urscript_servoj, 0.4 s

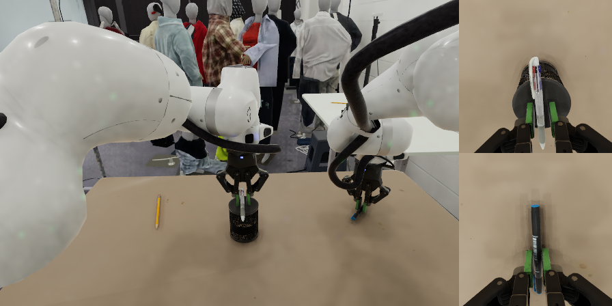R joints 53 20 -53 -124 21 134 32, 556 -397 18, 0 -1 -100, -66 -75 1, 10. L joints 84 -35 -115 -98 -34 111 -22, 466 -30 116, 0 0 -100, -1 -100 0, 18. Camera -141 -23 539, 91 3 -42, 2 -100 -4
servoj([0.9241, 0.3446, -0.9260, -2.1634, 0.3748, 2.3396, 0.5581]) # right
rq_move(225) # right
servoj([1.4581, -0.6132, -2.0007, -1.7143, -0.5869, 1.9372, -0.3887]) # left
rq_move(200) # left

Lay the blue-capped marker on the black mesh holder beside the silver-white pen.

servoj([1.1172, 0.1240, -0.9815, -2.1520, 0.1327, 2.2194, 0.7438]) # right
rq_move(254) # right
servoj([1.4257, -0.5237, -1.8780, -1.8100, -0.5293, 1.9367, -0.3365]) # left
rq_move(145) # left
